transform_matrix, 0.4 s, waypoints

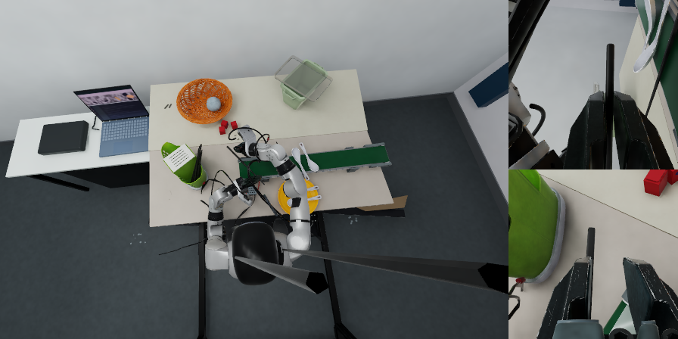R 413 37 184, 43 62 -65, 54 -76 -37, 21. L 274 -39 172, 34 -94 -1, -8 -2 -100, 6. Camera 53 -4 987, 30 -2 -95, -12 -99 -1
right matrix: 0.725 0.536 0.432 0.413 0.191 -0.759 0.622 0.037 0.661 -0.368 -0.653 0.184; gripper: 0.021
left matrix: -0.938 -0.079 0.337 0.274 -0.336 -0.022 -0.942 -0.039 0.082 -0.997 -0.006 0.172; gripper: 0.006

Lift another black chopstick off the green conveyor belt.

right matrix: 0.726 0.533 0.434 0.400 0.195 -0.766 0.613 -0.001 0.659 -0.360 -0.660 0.178; gripper: 0.022
left matrix: -0.886 -0.247 0.393 0.278 -0.346 -0.214 -0.913 -0.001 0.310 -0.945 0.104 0.222; gripper: 0.000
